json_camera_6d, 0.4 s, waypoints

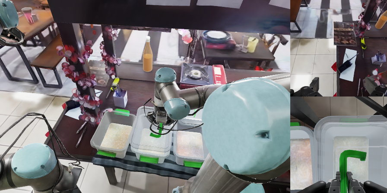R 75 145 895, 0 72 69, -99 -12 12, 14. L -531 -214 768, 8 31 95, 99 8 -11, 88. Camera 899, 0 -72 -69
{"right": {"position": [0.075, 0.145, 0.895], "rotation": [-0.168, 0.683, -0.711, -0.986, -0.117, 0.120], "gripper": 0.014}, "left": {"position": [-0.531, -0.214, 0.768], "rotation": [0.110, -0.947, 0.303, 0.991, 0.081, -0.107], "gripper": 0.088}}

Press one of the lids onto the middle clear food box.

{"right": {"position": [0.075, 0.170, 0.917], "rotation": [-0.167, 0.680, -0.714, -0.986, -0.116, 0.120], "gripper": 0.000}, "left": {"position": [-0.531, -0.214, 0.768], "rotation": [0.110, -0.947, 0.303, 0.991, 0.081, -0.107], "gripper": 0.088}}
